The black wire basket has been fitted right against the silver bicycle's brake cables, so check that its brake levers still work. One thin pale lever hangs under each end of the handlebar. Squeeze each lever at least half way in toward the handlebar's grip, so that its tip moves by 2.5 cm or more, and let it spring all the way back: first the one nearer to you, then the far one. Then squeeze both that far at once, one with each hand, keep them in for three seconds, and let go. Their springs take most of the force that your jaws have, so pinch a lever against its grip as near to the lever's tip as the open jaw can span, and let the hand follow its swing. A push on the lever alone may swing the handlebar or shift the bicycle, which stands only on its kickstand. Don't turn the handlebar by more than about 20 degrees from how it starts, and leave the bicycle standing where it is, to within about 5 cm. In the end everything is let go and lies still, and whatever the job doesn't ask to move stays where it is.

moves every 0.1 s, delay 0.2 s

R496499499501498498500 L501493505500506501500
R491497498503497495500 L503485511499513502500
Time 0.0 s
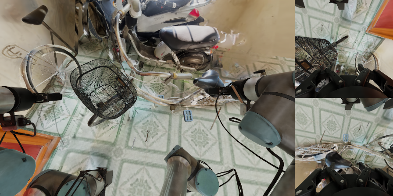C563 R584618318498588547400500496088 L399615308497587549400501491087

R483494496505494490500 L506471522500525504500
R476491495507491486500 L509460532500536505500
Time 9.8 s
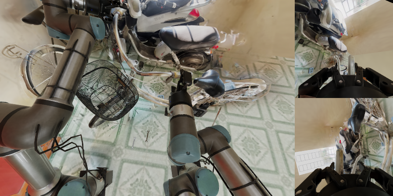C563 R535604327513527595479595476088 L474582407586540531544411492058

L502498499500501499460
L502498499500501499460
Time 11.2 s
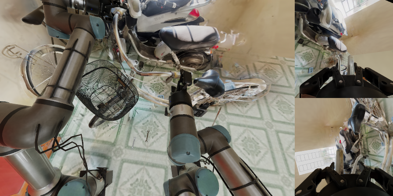C563 R535604327513527595478595476088 L474582407586540531544410492056

L498506499500500500509
L497507499500500500509
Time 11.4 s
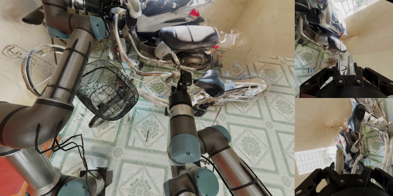C563 R535604327513527595478595476088 L474582407587540531544410492055

L497504500500500500495
L497504500500500500505
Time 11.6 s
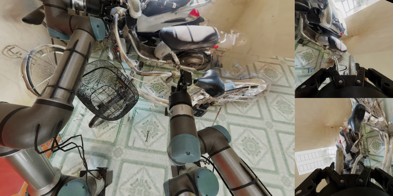C563 R535604327513527595478595476088 L474583406586540531544410492070

L497505500500500500508
L497507500500500500509
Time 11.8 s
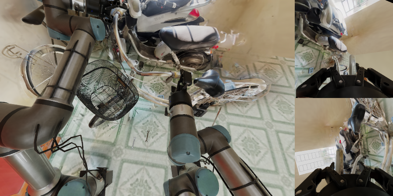C563 R535604327513527595478595476088 L474583406587540531544410492066

L497508501500500500509
L497505501
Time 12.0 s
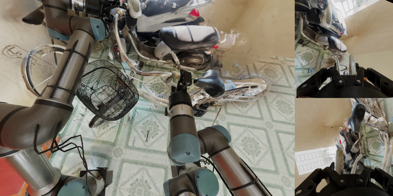C563 R535604327513527595478595476088 L474583406587540531544410492068

L497503500500500500513
L496502499500499500513
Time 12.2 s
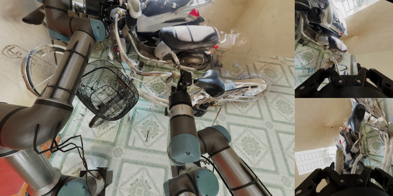C563 R535604327513527595478595476088 L474584406587539530544410492075

L496502498500499500513
L496502498500499500513
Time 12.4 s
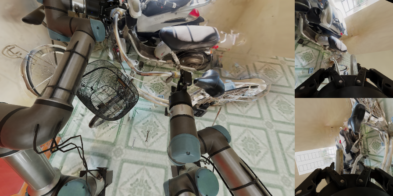C563 R535604327513527595478595476088 L474584406587539531544410492075

L497500497501499500505
L497499496
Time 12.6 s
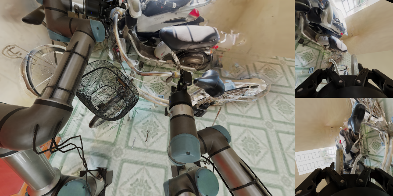C563 R535604327513527595478595476088 L473585406587539531544410492086

L498500496
L498500496500498500500
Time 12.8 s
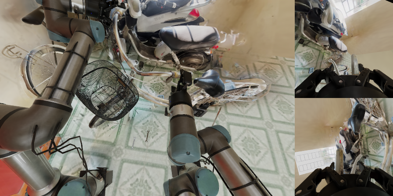C563 R535604327513527595479595476088 L473585406587539531544410492088

L498500497
L498500498
